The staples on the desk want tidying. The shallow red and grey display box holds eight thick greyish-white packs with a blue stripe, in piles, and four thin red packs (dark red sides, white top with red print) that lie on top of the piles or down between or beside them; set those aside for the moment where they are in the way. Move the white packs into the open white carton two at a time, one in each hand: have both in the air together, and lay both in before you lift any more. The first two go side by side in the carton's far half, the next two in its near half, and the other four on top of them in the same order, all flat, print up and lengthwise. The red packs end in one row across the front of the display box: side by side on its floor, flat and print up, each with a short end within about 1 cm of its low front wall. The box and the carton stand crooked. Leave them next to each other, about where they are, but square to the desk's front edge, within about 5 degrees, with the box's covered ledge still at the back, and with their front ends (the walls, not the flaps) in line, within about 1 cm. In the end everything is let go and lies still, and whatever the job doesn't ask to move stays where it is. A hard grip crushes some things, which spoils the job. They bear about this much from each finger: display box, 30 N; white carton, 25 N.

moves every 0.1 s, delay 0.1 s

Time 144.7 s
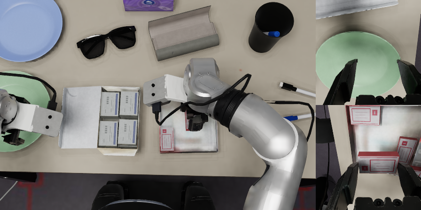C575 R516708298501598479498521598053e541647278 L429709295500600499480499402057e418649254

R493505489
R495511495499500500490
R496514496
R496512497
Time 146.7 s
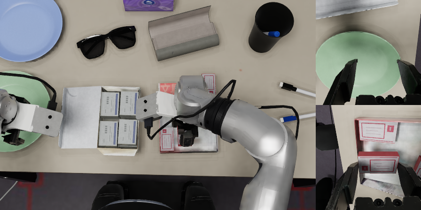C575 R513718293501597474498526597053e539653278 L429709295500600499480499402057e418649254

R499505500
R499510499
R499513499
R499513499
R496509498
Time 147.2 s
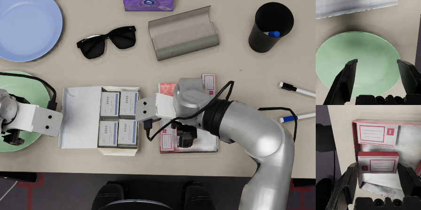C575 R512721292501597475498525597053e539655279 L429709295500600499480499402057e418649254

R493505497
R494502497
R496501498
R498501498
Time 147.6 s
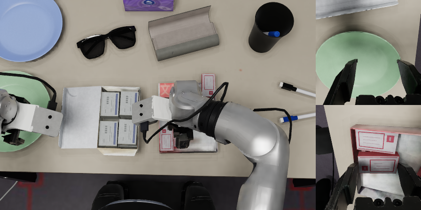C575 R511722292502597476498524597053e537656279 L429709295500600499480499402057e418649254

R498501498
R499500498
R499501498
R499500498498500501514
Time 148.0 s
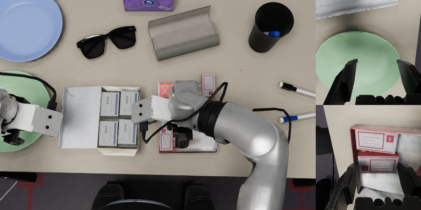C575 R510722292501597476498524597053e537656279 L429709295500600499480499402057e418649254

R499500498499500501508
R500500499499500501505
hold
hold
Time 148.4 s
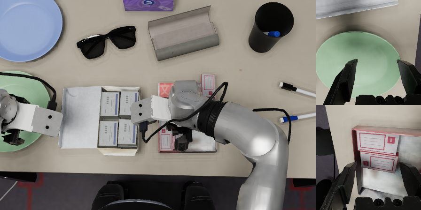C575 R510722292500597475498525597061e537656279 L429709295500600499480499402057e418649254

hold
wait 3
R500481503500500499505
R500462505500499499505
R505466513503500500500
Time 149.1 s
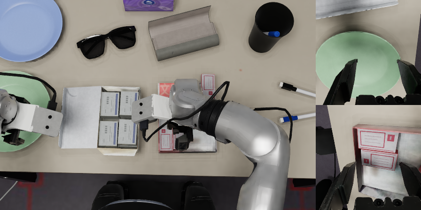C575 R510719293501597475498525597063e538655279 L429709295500600499480499402057e418649254

R510484518504500500500
R515497527507499501500
R520499537510499500500
R522499540511500500500
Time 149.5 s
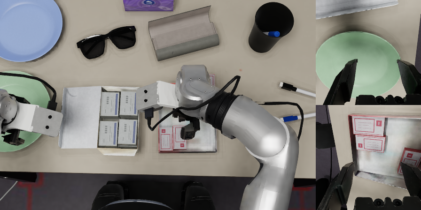C575 R514713299500598479497521598065e539650278 L429709295500600499480499402057e418649254

R521500537510500499500
R519500533509500499500
R517500528508500499500
R513500523507499499500
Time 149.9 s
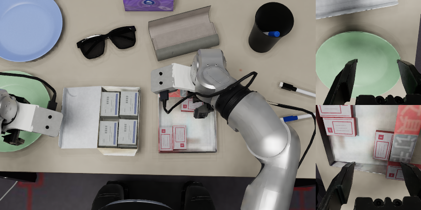C575 R520713310499599490497510599065e540651278 L429709295500600499480499402057e418649254

R511500519506499499500
R508500514504499499500
R507499511503500499500
R506499510503500499500
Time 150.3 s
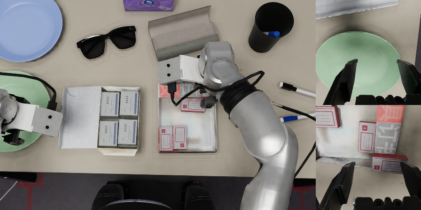C575 R523713316499600495496505600065e540653278 L429709295500600499480499402057e418649254

R506500510503500499500
R506500510503500499500
R506500510503500499500
R506499508503500499500
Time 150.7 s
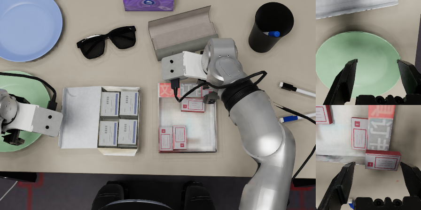C575 R525713318499600498496502600065e539654279 L429709295500600499480499402057e418649254

R504499505
R503499503
R503499503
R503499503
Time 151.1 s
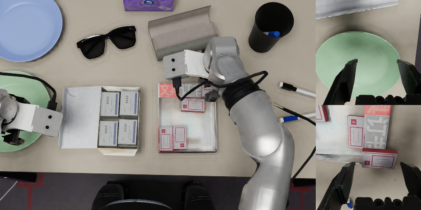C575 R525713319499600499496501600065e539654279 L429709295500600499480499402057e418649254

R503499503
R501500501
hold
hold
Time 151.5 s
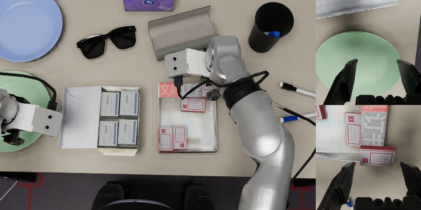C575 R526713320500600500496500600065e539654279 L429709295500600499480499402057e418649254

hold
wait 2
R499505500500502500500
R500510501500504500500
R500513500500506500500
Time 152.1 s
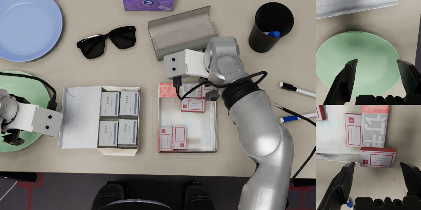C575 R526714320500600500496500600065e538655279 L429709295500600499480499402057e418649254

R502512501500507500500
R501508501500505500500
R500504500500503501500
hold
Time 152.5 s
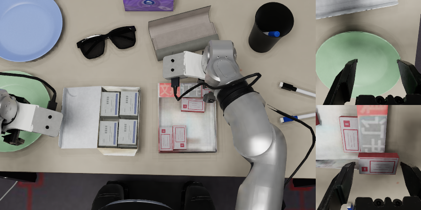C575 R526717320501600500501500600065e537657279 L429709295500600499480499402057e418649254

hold
hold
hold
R501500500499501501473
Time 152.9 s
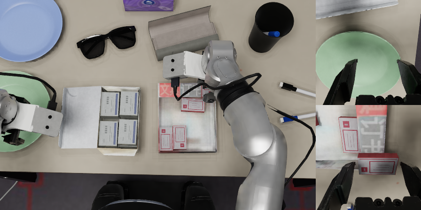C575 R526717320501600500502500600065e537657279 L429709295500600499480499402057e418649254

R501500500500501501473
R501500500500501500484
R499500499500499500486
R499500500500499500486
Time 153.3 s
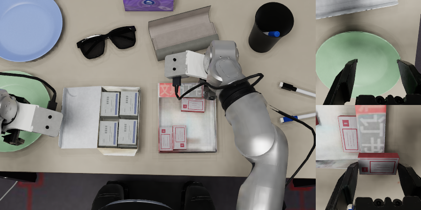C575 R527717320500600500503500600053e537657279 L429709295500600499480499402057e418649254

R499500500500499500486
R499498500
R500497501
R500484500
R500471500
R497476487496499500490
R494490474492499500490
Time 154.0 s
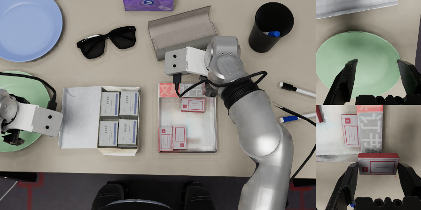C575 R526711320500600500502500600053e539653279 L429709295500600499480499402057e418649254

R491498462489499500490
R490499458489498500490
R489499457489498500490
R492499471492499500490
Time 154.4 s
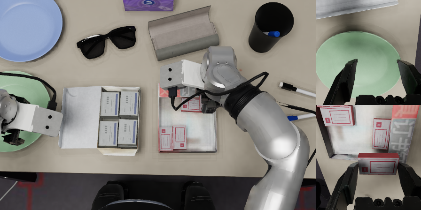C575 R524710308500599488501512599053e543649277 L429709295500600499480499402057e418649254

R492502476493499500490
R493504479494499500490
R493505477494499501490
R495505480495500501490
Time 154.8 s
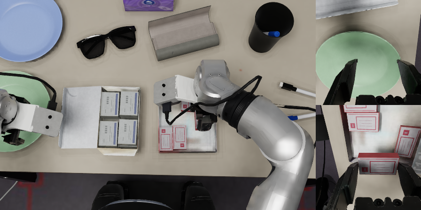C575 R521711299501598480499520598053e544648277 L429709295500600499480499402057e418649254

R496504484496500501490
R496506490
R497507494
R498508497
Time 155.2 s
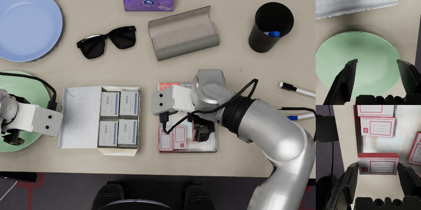C575 R520713294501597476499524597053e545649277 L429709295500600499480499402057e418649254

R497508497499499501490
R497508497
R497508498
R498505499
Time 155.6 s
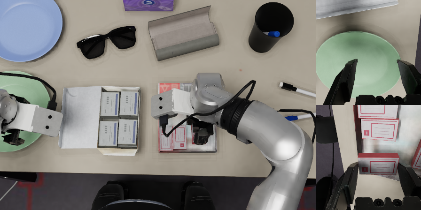C575 R520716293501597475499525597053e545651277 L429709295500600499480499402057e418649254

R498502499
hold
hold
hold
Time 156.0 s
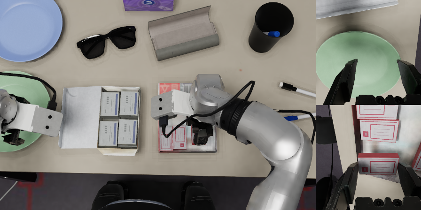C575 R520717293500597475499525597053e545652277 L429709295500600499480499402057e418649254

hold
R498505498
R497511496
R498514496
R498514498
R495509499
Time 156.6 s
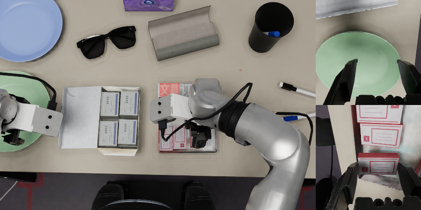C575 R519721292500597474499526597053e544654277 L429709295500600499480499402057e418649254

R492505499
R493501499
R495500499
R497500499
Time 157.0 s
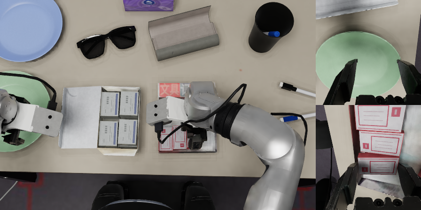C575 R517723291500597475499525597053e543656277 L429709295500600499480499402057e418649254

R497500499
R498500499
R498500499
R498500499499500500514
R498500499499500500508
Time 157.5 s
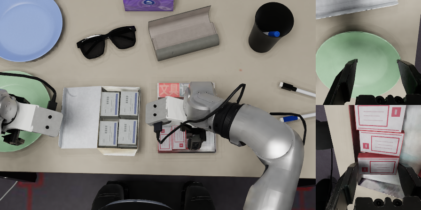C575 R517723291500597475499525597054e543656277 L429709295500600499480499402057e418649254

R499500500499500500505
hold
hold
hold
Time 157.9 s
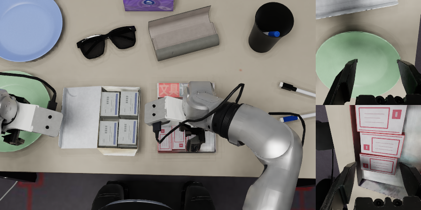C575 R516723291500597474499526597061e542655278 L429709295500600499480499402057e418649254

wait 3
R501489503
R501479505
R501482505501498500505
R501492502500496499505
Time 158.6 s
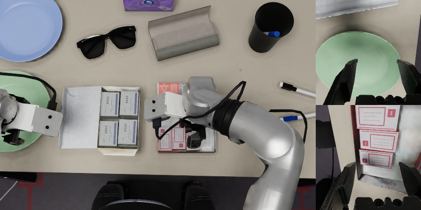C575 R516718293500597475499525597061e542653278 L429709295500600499480499402057e418649254

R501499503501489499500
R502500508503483499500
R502500510505479500500
R502500510505478500500
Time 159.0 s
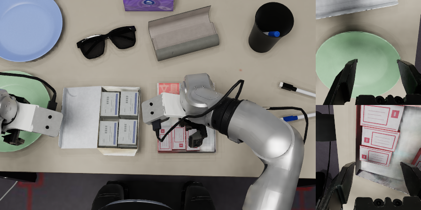C575 R516717294504597476485524596065e542652278 L429709295500600499480499402057e418649254

R502500510505477500500
R502500510504477500500
R501500511504477500500
R501500511504477500500
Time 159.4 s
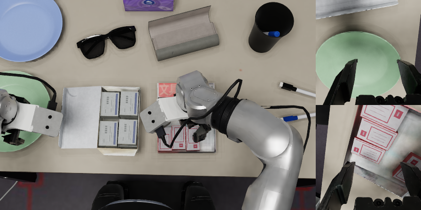C575 R516717297508598482460520590065e541651278 L429709295500600499480499402057e418649254

R501499511505476501500
R502499510505477501500
R502499510504477501500
R502500511504478502500
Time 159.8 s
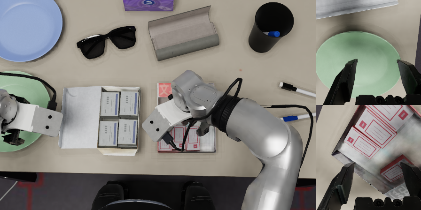C575 R516717299511599489437516576065e541651278 L429709295500600499480499402057e418649254

R502500512504477502500
R501499511504477502500
R502499511504478502500
R502499511504478503500
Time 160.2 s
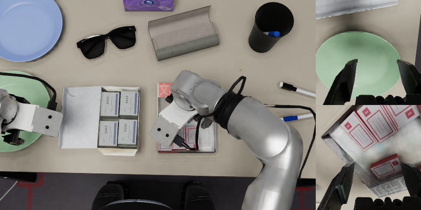C575 R516717303511599496418511557065e541651278 L429709295500600499480499402057e418649254

R502499511503477503500
R503500511503477503500
R502500510503478503500
R501501509502478503500
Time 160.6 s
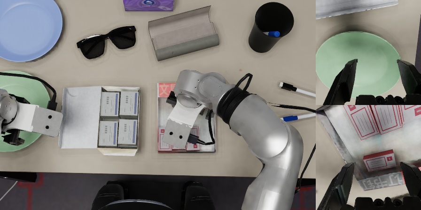C575 R517717307506600503405505530065e541651278 L429709295500600499480499402057e418649254

R501502508501478503500
R502503508501478503500
R503503505500486502500
R503505503500491501500
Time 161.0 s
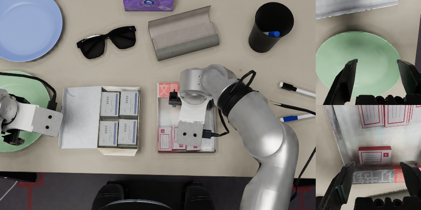C575 R516717309502600506400501508065e539652278 L429709295500600499480499402057e418649254

R502507502500494501500
R502508502500494501500
R502505502500497500500
R502503501
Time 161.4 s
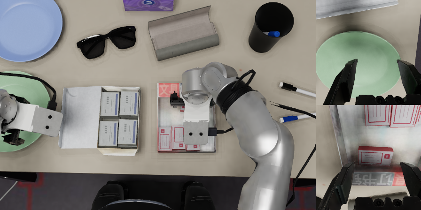C575 R516719310500600506400500499065e538653279 L429709295500600499480499402057e418649254

R502501501
R502501500
R502501500
R502501500
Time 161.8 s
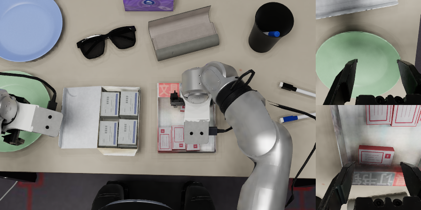C575 R517719310500600506400500499065e538653279 L429709295500600499480499402057e418649254

R502502500
hold
hold
hold
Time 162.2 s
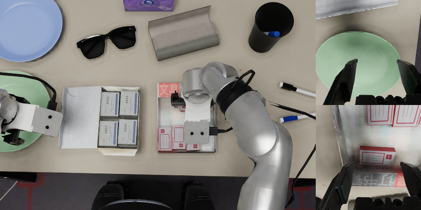C575 R517720310500600506400500499065e538654279 L429709295500600499480499402057e418649254

hold
R500505500500504500500
R500509501500508500500
R500512502501507500500
R499512502501504500500
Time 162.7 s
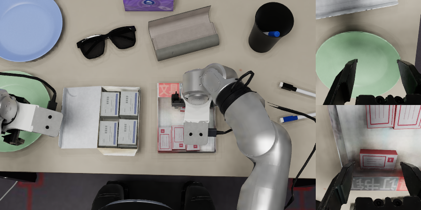C575 R517722310501600505400500503065e538655279 L429709295500600499480499402057e418649254

R500508501
R500504502
hold
hold
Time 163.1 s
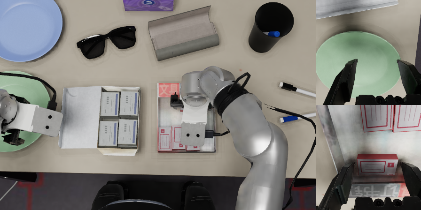C575 R517725310501600505400500505065e537657279 L429709295500600499480499402057e418649254

hold
hold
R501500500500500500473
R501500500500500500473
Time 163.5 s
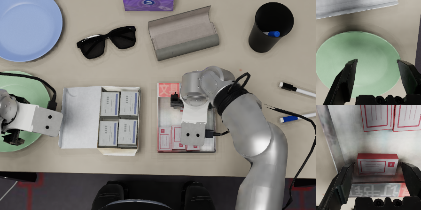C575 R517725310501600506400500505060e537657279 L429709295500600499480499402057e418649254

R500500500500500500484
R500499500500501500486
R500500500500500500486
R500500500500500501486
hold
R500499499
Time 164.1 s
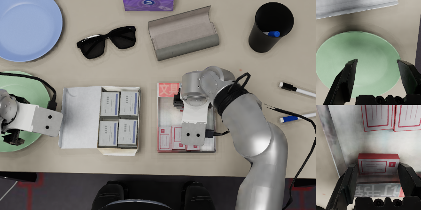C575 R517725310501600506400500506053e537657279 L429709295500600499480499402057e418649254

R500499495
R500498490
R499493491
R497488495
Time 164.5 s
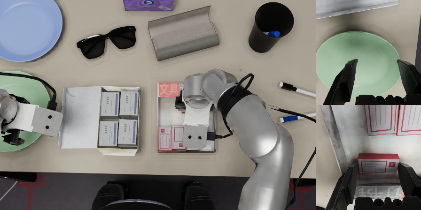C575 R518725308501600506400501506053e539655278 L429709295500600499480499402057e418649254

R495474499
R496463500
R496470498500505500490
R496484494498508500490
